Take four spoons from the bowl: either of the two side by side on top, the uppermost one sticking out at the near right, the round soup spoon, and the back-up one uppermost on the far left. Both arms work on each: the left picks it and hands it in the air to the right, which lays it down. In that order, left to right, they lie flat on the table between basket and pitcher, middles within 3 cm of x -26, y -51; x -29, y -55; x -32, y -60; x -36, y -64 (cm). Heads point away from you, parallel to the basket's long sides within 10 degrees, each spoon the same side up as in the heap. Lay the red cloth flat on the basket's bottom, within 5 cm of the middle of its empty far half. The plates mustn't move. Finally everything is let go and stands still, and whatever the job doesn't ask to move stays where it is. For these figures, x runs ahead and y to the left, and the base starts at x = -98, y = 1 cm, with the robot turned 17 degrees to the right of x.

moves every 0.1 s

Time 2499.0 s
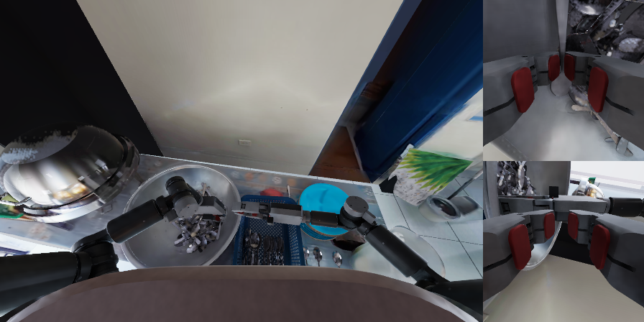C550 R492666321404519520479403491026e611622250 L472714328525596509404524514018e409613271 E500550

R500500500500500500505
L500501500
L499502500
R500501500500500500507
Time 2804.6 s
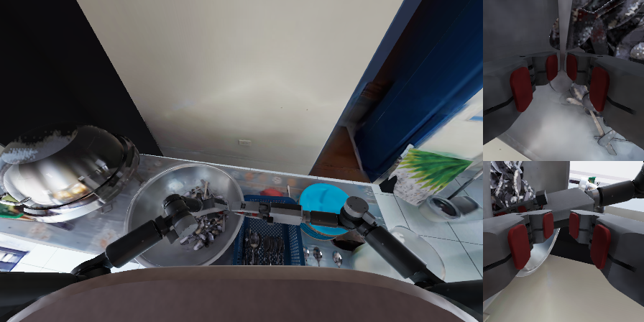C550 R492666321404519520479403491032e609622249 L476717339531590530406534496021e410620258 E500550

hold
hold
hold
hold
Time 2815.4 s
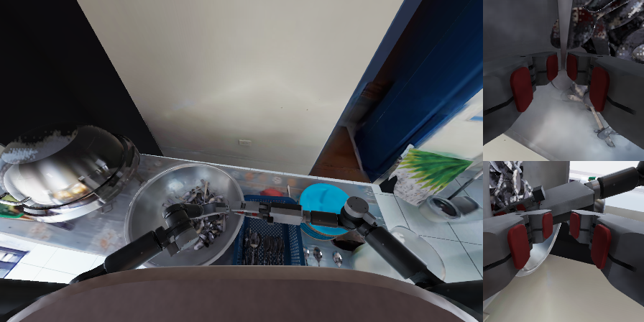C550 R492666322404519520479403491030e609622249 L476716340530588537406533497021e410622252 E500550

hold
hold
R500500500500500500505
hold
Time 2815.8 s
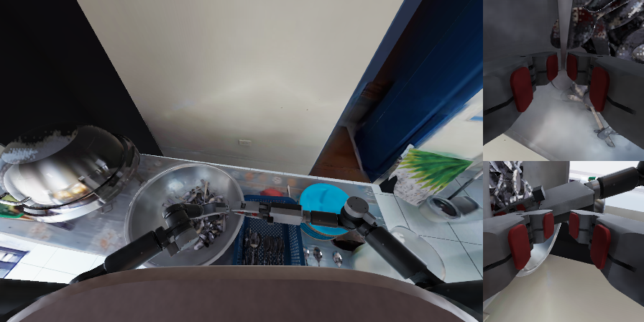C550 R492666322404519520479403491027e609622249 L476716340530588537406533497021e410622252 E500550

hold
R500500500500500500507
hold
hold
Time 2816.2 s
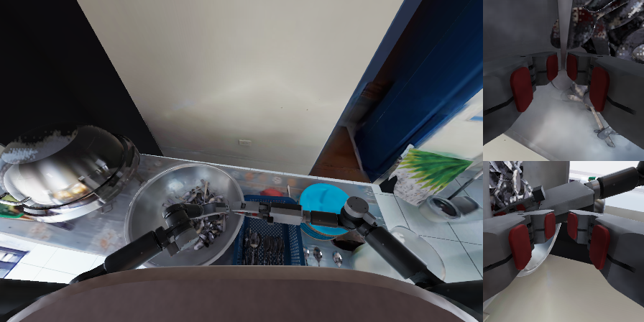C550 R492666322404519520479403491029e609622249 L476716340530588537406533497021e410622252 E500550

R500500500500500500505
hold
hold
hold
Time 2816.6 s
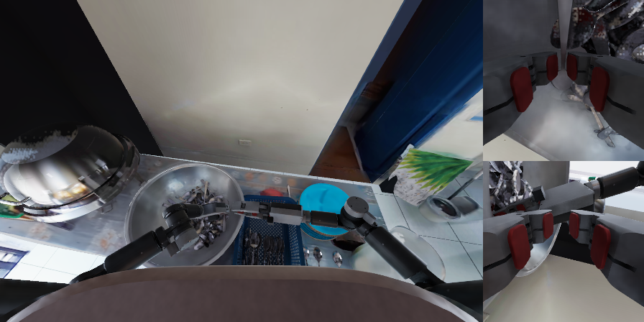C550 R492666322404519520479403491032e609622249 L476716340530588537406533497021e410622252 E500550

hold
hold
hold
R500500500500500500506
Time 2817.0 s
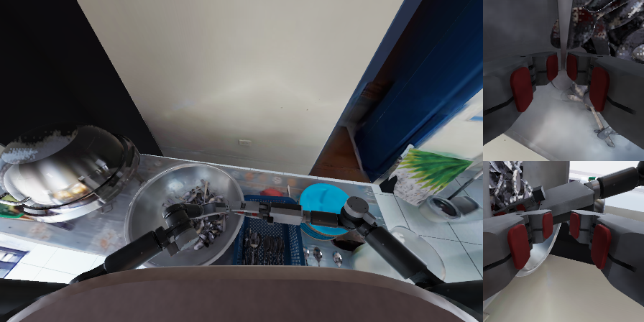C550 R492666322404519520479403491031e609622249 L476716340530588537406533497021e410622252 E500550

hold
hold
R500500500500500500505
hold
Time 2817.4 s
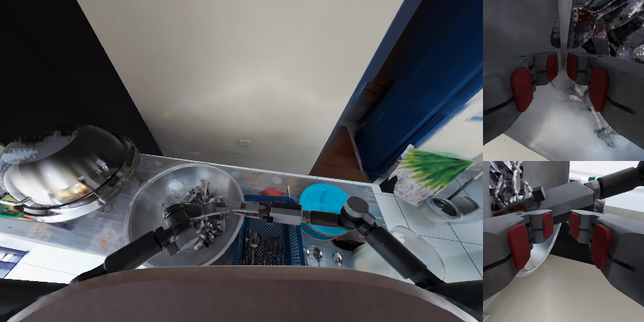C550 R492666321404519520479403491027e609622249 L476716340530588537406533497021e410622252 E500550

hold
R500501500500500500506
hold
hold
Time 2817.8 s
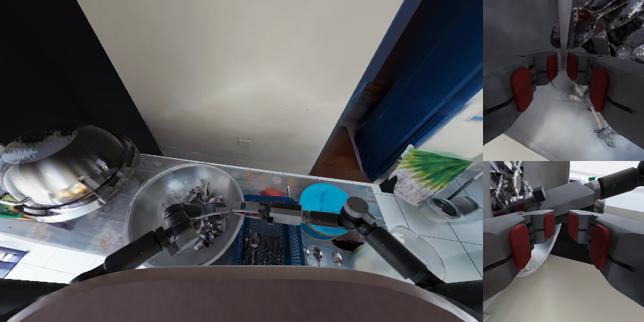C550 R492666321404519520479403491029e609622249 L476716340530588537406533497021e410622252 E500550

hold
hold
hold
hold
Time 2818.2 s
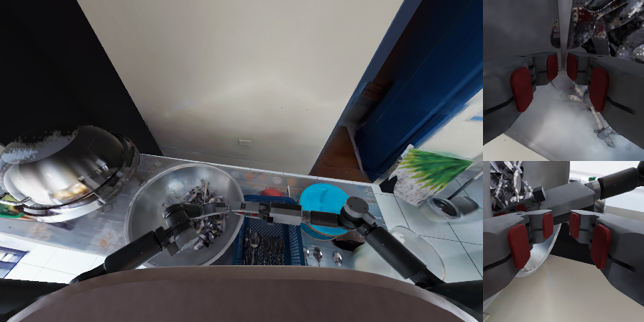C550 R492666321404519520479403491032e609622249 L476716340530588537406533497021e410622252 E500550

hold
hold
hold
R501500500500500500505
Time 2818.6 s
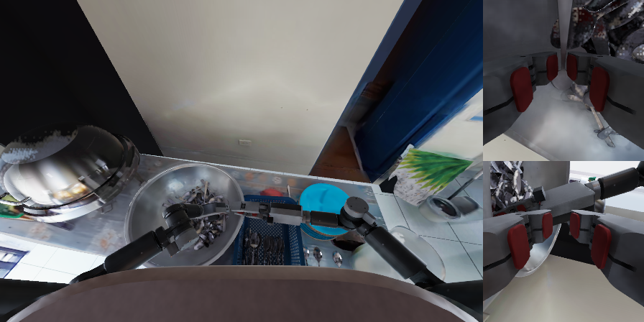C550 R492666321404519520479403491032e609622249 L476716340530588537406533497021e410622252 E500550

R500500500
hold
R500500500500500500507
hold
